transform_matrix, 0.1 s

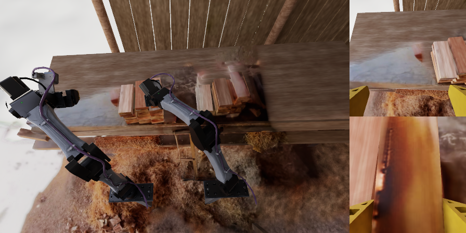R 458 100 137, 60 9 -80, 14 -99 0, 69. L 339 463 361, 76 0 -65, 0 -100 0, 93. Camera -129 11 959, 50 -1 -87, -4 -100 -1
right matrix: 0.789 0.141 0.598 0.458 0.112 -0.990 0.085 0.100 0.604 0.000 -0.797 0.137; gripper: 0.069
left matrix: 0.645 0.005 0.764 0.339 0.002 -1.000 0.005 0.463 0.764 -0.002 -0.645 0.361; gripper: 0.093

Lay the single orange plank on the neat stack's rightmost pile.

right matrix: 0.790 0.149 0.594 0.457 0.123 -0.989 0.085 0.099 0.600 0.006 -0.800 0.111; gripper: 0.055
left matrix: 0.646 0.006 0.764 0.339 0.003 -1.000 0.005 0.463 0.764 -0.002 -0.646 0.361
